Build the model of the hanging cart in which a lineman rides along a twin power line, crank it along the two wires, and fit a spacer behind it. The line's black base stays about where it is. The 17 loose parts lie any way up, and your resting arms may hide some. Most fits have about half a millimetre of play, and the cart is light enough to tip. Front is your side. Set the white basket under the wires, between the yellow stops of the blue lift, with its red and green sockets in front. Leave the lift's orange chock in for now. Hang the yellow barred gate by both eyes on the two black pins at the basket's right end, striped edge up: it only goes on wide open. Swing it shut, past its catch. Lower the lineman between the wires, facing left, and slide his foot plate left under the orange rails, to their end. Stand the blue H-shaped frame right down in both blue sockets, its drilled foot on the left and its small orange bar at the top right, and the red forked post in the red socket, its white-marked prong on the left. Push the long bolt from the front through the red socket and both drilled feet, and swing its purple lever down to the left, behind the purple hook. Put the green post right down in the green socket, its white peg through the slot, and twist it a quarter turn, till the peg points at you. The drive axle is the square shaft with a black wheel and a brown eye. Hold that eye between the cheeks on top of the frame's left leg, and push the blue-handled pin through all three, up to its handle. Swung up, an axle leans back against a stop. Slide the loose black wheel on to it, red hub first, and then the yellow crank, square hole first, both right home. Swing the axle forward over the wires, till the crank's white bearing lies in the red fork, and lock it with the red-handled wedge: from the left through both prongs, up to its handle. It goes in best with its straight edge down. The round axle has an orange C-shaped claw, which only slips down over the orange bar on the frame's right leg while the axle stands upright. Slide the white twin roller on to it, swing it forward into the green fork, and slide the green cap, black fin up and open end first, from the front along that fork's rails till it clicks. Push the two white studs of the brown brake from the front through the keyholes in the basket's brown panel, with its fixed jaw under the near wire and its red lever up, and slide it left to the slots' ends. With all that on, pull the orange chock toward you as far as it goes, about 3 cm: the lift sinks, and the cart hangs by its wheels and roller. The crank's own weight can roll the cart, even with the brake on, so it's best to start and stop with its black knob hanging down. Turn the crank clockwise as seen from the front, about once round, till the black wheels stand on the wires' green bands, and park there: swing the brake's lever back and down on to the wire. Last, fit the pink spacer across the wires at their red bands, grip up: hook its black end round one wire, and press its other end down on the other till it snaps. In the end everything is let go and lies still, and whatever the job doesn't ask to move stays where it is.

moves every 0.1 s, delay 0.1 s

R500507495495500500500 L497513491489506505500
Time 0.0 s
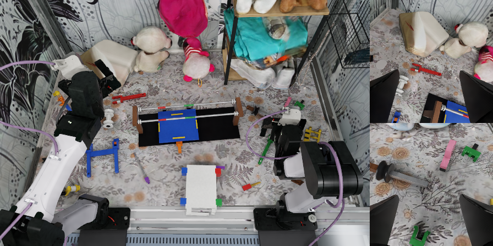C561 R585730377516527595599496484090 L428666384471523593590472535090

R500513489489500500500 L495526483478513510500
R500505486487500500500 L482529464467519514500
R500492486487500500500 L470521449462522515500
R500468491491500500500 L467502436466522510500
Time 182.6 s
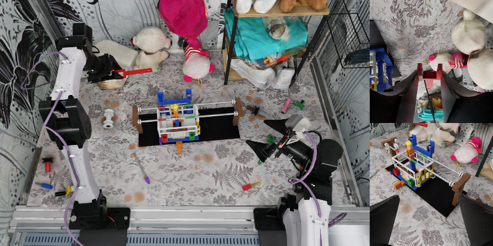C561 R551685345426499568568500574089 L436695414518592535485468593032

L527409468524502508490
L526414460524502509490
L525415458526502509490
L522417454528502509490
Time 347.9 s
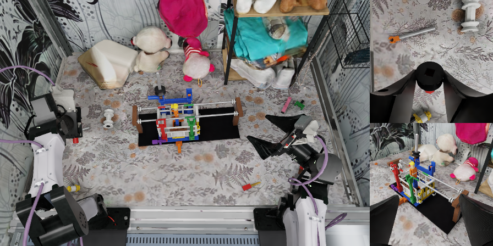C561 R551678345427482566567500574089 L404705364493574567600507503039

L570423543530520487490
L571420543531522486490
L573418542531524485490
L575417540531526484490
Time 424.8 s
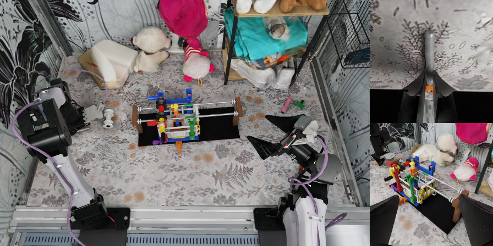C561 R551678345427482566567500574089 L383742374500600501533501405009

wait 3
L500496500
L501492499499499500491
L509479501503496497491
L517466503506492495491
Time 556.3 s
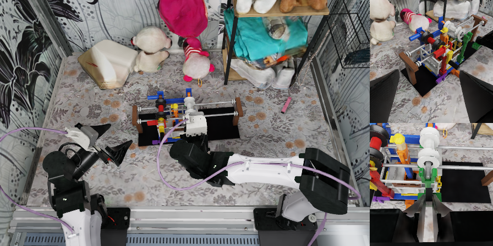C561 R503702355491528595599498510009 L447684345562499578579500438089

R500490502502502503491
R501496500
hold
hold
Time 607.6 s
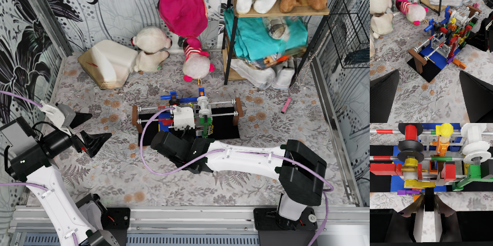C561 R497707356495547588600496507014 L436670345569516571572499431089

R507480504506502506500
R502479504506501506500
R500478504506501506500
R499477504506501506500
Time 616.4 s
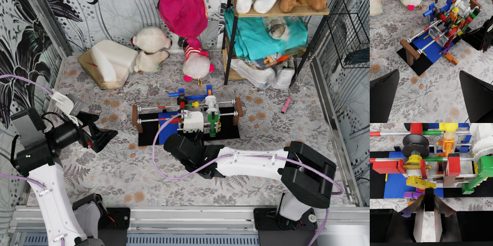C561 R501711358492540591600502508014 L441675348567532567574479436088

L532519554453474500475
L539517556455471504484
L548517554462470508475
L553513551469469510484
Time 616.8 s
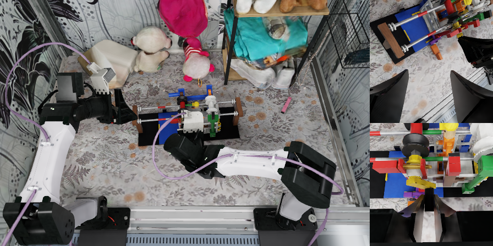C561 R501711358492540591600502508014 L455684362560563549580451465059

L551512545477471511475
L549511540483473511484
L542508532489477509489
L537505526493481507500
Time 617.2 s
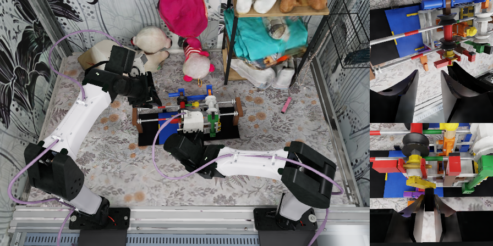C561 R501711358492541591600501508014 L475690375544581540589455493032

L531504519497487505500
L527504516499491504500
L521508513501494503500
L516511511502496502500
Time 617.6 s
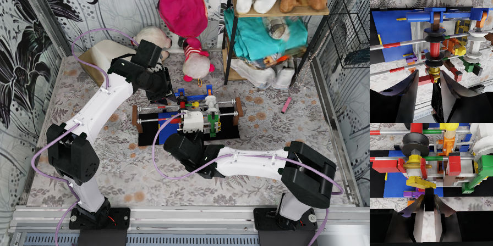C561 R501711358492541591600501508014 L485694380537585538591459505032

L512512509503497501500
L510512510504498501500
L509512508503499501500
L507511507503499502500
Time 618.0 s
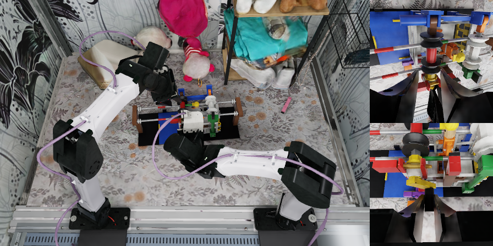C561 R501711358492541591600501508014 L488697381535586538591459507032

L506507506503499502500
L504505505503499502500
L504504505503499501500
L503503505503499501500
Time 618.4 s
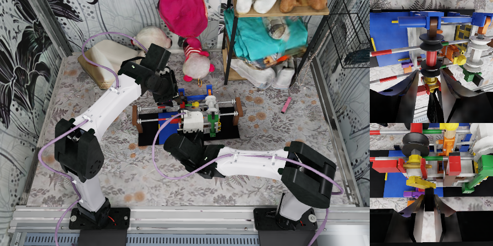C561 R501711358492541591600501508014 L489698381535586538591460507032

L503503505
L503502505503499501500
L503501504
L502502503
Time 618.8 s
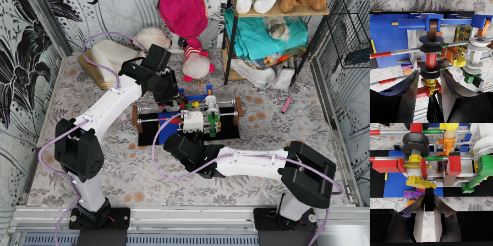C561 R501712358492541591600501508014 L489699382535585540591460507032

L501502502
L500502501
hold
hold
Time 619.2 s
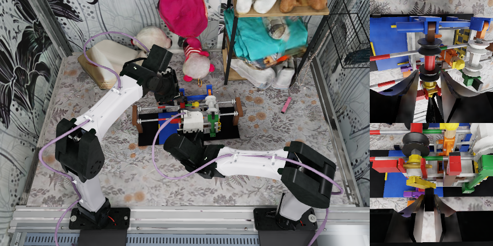C561 R501712358492541591600501508014 L490699383534585541591460506032

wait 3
L501502500
L501503501
L503507501
L505509502
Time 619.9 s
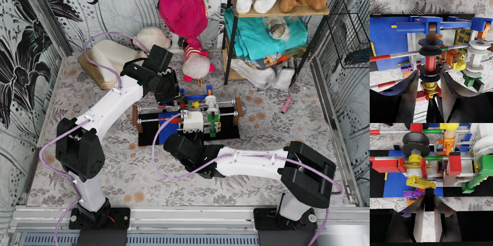C561 R501712358492541591600501508014 L490700383534585541592460507032

L506510502
L507510503
L506509504
L506509504
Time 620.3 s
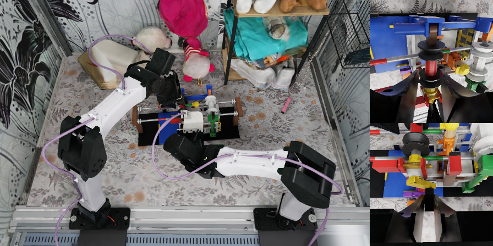C561 R501712358492541591600501508014 L491704383534586539592461507032

L506509505
L506509504502499500500
L505506504
L504504503
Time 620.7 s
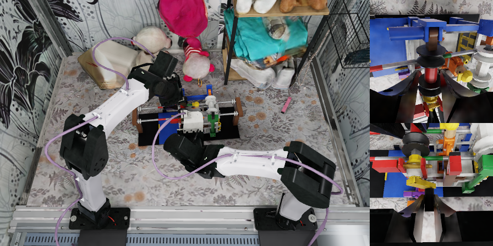C561 R501712358492541591600501508014 L493707383533586540592461507032

L502500503
L501499503
L500499502
hold
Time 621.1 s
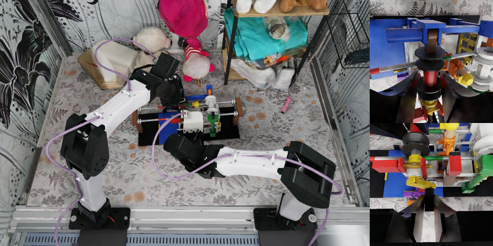C561 R501712358493541591600501508014 L494708384533585540592461507032

hold
hold
hold
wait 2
L500499500500500500468
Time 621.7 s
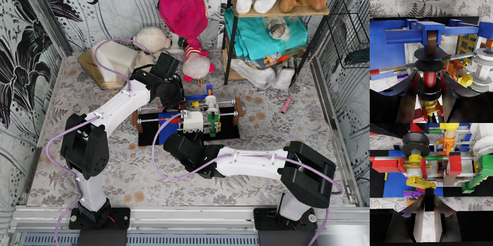C561 R501712358493541591600501508014 L494708384533585541592461507032

L500499500500500500468
L500499500500500500481
L500499500500500500482
L500499500500500500482
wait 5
R501499500
R501498501 L500498500
R501497501 L499496500
R502495501 L499494500
R501493500 L499492500
R501491500 L499490500
R501489500 L499488501
R501487500 L499486501
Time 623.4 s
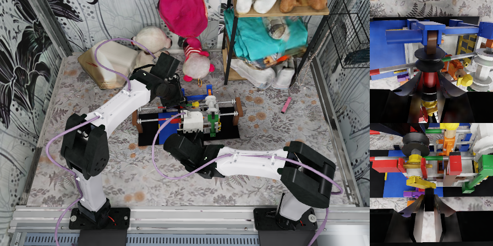C561 R501712358493541591600501508014 L494708384533585541592461507019

R500486501 L499486501
R500486501 L500485500
R500486501 L500485500
R500486501 L501485500
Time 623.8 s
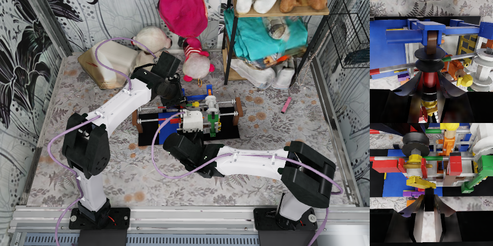C561 R501711358493542591600500508014 L494708384532586540592462507019

R500486501 L501485500
R500486501 L501485500
R500486501 L501485499
R500487501 L500485500
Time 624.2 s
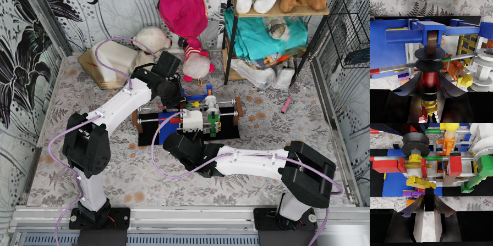C561 R501711358493542590600499508014 L494708384532586540592462508019

R499488501 L501486500
R499489501 L501487500
R499492502 L501489501502501498490
R499493502 L501490502502501498490
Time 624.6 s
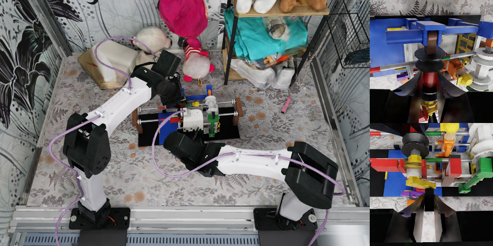C561 R501710358492543590600500509014 L493707384531587539593463508019

R499494502 L501491502
R499495502 L501492501
R499496502 L501494501
R499496502 L500494502
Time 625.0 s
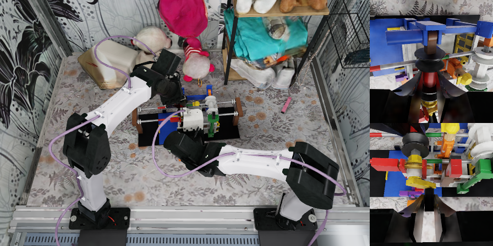C561 R501709358492542590600500509014 L493706384531587539593463508019

R500497502 L501495501
R500497502 L501495501
R500497501 L501495502
R500497501 L500495501
L500497502
L500499502
R500502501 L500501502
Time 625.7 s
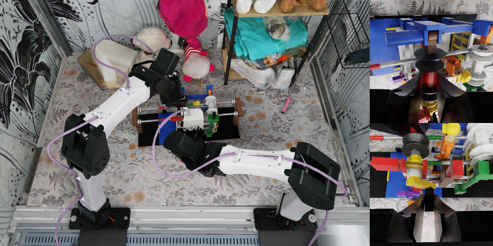C561 R501708358492541591600500509014 L494704384533586540592462507019

R500503501 L500502502
R500503501 L500502502
R500503501 L500502502
R500502501 L500502502
